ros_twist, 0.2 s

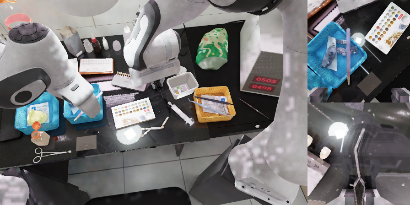R 361 -137 13, -36 -6 -93, 26 -96 -3, 11. L 229 135 164, -1 0 -100, -70 -72 1, 77. Camera -110 -60 728, 48 -6 -88, -14 -99 -1

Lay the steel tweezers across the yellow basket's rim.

right_twist: {linear: {x: 0.000, y: 0.001, z: 0.085}, angular: {x: 0.00, y: -0.01, z: 0.00}}
right_gripper: {position: 0.006}
left_twist: {linear: {x: 0.000, y: 0.000, z: 0.000}, angular: {x: 0.00, y: 0.00, z: 0.00}}
left_gripper: {position: 0.078}
